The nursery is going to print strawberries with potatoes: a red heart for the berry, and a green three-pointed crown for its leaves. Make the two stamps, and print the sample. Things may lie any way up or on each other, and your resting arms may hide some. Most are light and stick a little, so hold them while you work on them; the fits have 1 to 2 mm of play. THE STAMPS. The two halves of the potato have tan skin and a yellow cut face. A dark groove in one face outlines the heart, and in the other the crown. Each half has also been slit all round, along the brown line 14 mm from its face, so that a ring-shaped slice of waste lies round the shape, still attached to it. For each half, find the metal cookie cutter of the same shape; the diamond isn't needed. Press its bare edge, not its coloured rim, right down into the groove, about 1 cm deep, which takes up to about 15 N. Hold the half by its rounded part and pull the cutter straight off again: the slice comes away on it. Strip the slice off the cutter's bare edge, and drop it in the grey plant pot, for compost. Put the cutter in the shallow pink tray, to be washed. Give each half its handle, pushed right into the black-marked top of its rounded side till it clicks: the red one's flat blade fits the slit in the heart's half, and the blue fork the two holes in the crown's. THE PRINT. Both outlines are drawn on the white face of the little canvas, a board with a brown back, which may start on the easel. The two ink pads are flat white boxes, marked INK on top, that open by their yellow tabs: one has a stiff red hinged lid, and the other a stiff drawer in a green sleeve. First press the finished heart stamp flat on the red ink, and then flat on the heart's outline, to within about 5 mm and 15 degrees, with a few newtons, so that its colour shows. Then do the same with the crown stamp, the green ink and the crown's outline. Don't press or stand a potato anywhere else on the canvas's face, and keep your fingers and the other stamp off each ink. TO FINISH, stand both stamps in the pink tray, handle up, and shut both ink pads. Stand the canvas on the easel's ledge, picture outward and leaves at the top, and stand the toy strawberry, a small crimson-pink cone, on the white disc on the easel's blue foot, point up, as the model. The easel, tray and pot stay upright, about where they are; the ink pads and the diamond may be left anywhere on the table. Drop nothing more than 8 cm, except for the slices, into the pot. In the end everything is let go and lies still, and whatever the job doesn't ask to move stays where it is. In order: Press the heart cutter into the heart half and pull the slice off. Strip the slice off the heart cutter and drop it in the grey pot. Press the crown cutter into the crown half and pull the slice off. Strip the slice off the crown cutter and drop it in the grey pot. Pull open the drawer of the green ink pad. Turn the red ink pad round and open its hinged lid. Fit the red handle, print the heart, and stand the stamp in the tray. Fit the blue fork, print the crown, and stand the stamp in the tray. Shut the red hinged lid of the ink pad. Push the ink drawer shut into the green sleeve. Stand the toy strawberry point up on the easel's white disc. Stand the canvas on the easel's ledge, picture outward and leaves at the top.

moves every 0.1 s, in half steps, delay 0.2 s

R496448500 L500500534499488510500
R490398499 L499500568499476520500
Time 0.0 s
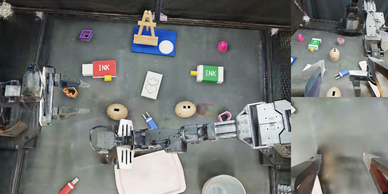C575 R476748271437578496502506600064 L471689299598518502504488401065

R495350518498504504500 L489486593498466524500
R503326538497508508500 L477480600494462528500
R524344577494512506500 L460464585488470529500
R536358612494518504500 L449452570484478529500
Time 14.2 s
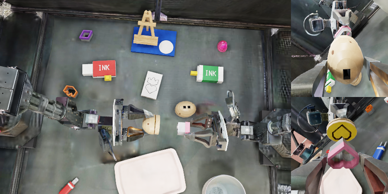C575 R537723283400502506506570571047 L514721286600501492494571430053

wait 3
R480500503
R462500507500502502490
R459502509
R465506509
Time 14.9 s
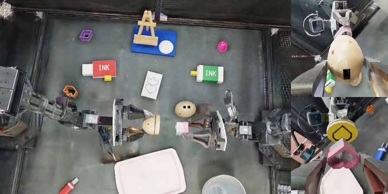C575 R535722283400501506505570571047 L514721286600501492494571430053

R469506508
R476506508500504500490
R483504509
R484504505
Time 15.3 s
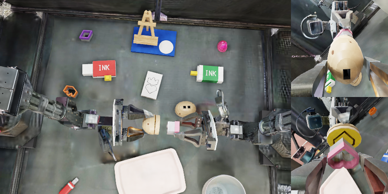C575 R529722283400500507505570571047 L514721286600501492494571430054

R482504503
R484506501
R482504501
R490504503
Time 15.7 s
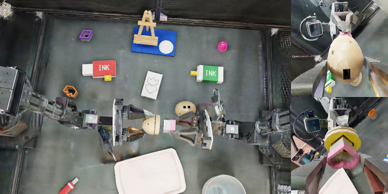C575 R526722284400500508505570571047 L514721286600501492494571430054

R496506500
R498504502
R498504500
R498504502
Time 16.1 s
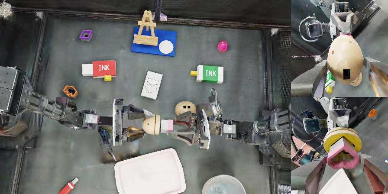C575 R524722284400500508506570571047 L514721286600501492494571430054

hold
R500504502
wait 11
R498500500
R494500500
R490498503
R490498503
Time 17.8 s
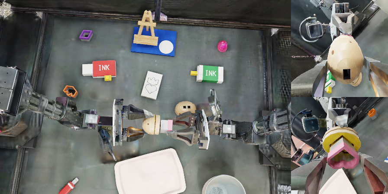C575 R524722284400500508506570571047 L514721286600501492494571430054

R488498503
R486498503
R485498509
R485498513500504500490
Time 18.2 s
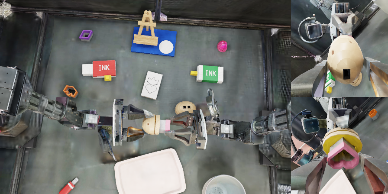C575 R522722284400500508506570571047 L514721286600501492494571430054

R487498513
R484494507 L502496498
R482494503500500502490 L502496498
R484494501 L502496498
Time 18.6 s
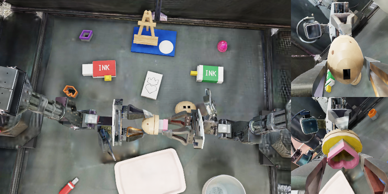C575 R521723285400501508507570571047 L514722286600502492494571430054

R488494501 L504494496
R490494503 L504496500
R500500500500500500490 L504494498
L504494498
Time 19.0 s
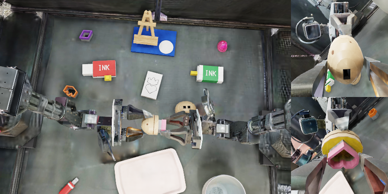C575 R519723285400501508507570571047 L513722286600502492493571430054

L504494498
L504494500
R514498499 L504494500
R528498498 L504494498
R542500495 L504494498
R544500497 L504494500
R538498495 L502496500
R532498498
R528496496
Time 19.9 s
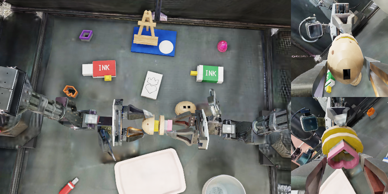C575 R525723284400502508507570572047 L514721286600501492494571430054

R526494496
R524494496
R522494496
R522494498
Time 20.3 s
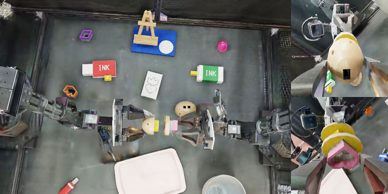C575 R528724284400502508507569572047 L514721286600501492494571430054

R516492499
R512494497
R508494497
R508494497
